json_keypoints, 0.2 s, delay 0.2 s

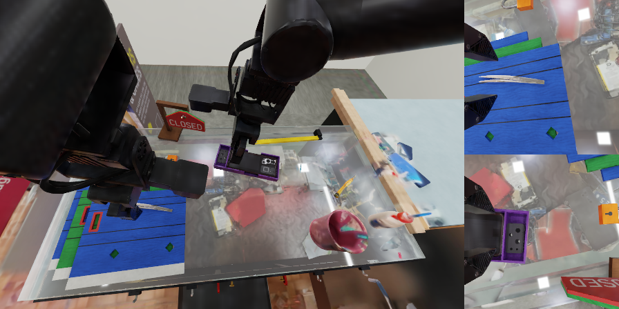R 413 -29 231, 3 12 -99, 98 -19 1, 46. L 280 203 262, 4 21 -98, -99 15 0, 45. Camera 164 26 656, 50 -10 -86, -8 -99 7
{"right": {"points": [409.6, -42.7, 350.2, 380.8, -22.5, 230.8, 445.4, -35.2, 231.3]}, "left": {"points": [275.5, 177.9, 379.8, 247.5, 207.6, 262.3, 311.9, 197.6, 262.5]}}

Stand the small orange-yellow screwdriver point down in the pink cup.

{"right": {"points": [395.4, -86.6, 358.8, 367.9, -77.7, 238.0, 432.4, -82.7, 240.3]}, "left": {"points": [275.3, 177.9, 379.7, 247.7, 207.6, 262.2, 311.4, 197.7, 262.4]}}
